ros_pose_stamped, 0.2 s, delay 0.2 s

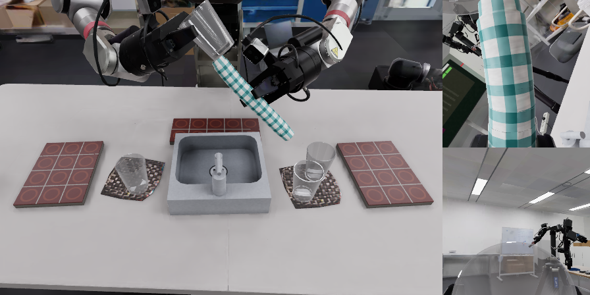R 269 -15 384, 33 80 50, 93 -38 0, 66. L 306 87 256, 71 -70 -1, -46 -46 -76, 32. Camera 811 32 600, -72 -1 -69, -2 100 0
right_pose: {position: {x: 0.2694, y: -0.0155, z: 0.3843}, orientation: {x: -0.415, y: -0.280, z: -0.719, w: 0.483}}
right_gripper: {position: 0.0664}
left_pose: {position: {x: 0.3063, y: 0.0874, z: 0.2561}, orientation: {x: -0.481, y: 0.521, z: -0.704, w: 0.031}}
left_gripper: {position: 0.0318}

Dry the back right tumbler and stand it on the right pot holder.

right_pose: {position: {x: 0.2651, y: -0.0212, z: 0.3771}, orientation: {x: -0.415, y: -0.280, z: -0.717, w: 0.485}}
right_gripper: {position: 0.0254}
left_pose: {position: {x: 0.3068, y: 0.0913, z: 0.2624}, orientation: {x: -0.497, y: 0.477, z: -0.725, w: -0.011}}
left_gripper: {position: 0.0000}
